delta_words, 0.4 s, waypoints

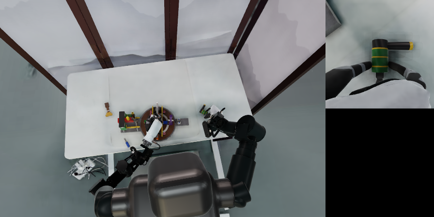R 255 1218 436, -50 86 15, 50 14 85, 25, tips -30 131 184, -35 171 192, -34 130 137, -57 133 135, -75 133 133. L -77 1090 377, -29 45 85, 92 -12 38, 27, tips 47 128 182, 54 171 190, 48 129 136, 70 130 131, 89 132 128. Camera 1244, -1 93 36, 100 2 0

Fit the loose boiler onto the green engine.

R up 7 away 2 tipnear 1 cw 1 tipleft 2 close 25t500499500i500500500 L left 11 up 2 near 4 ccw 1 tipright 1 open 3t500500500i500500500r500500500
